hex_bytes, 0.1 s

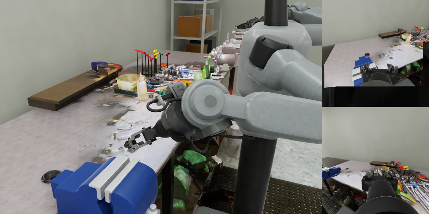R 414 181 1472, -96 26 3, 3 0 100, 35. L -61 377 638, -55 60 58, 72 -2 69, 89. Camera 611, 0 40 92, 100 0 0

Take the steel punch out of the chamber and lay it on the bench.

8017FD81080E7F57FCFFF800800800800800800000
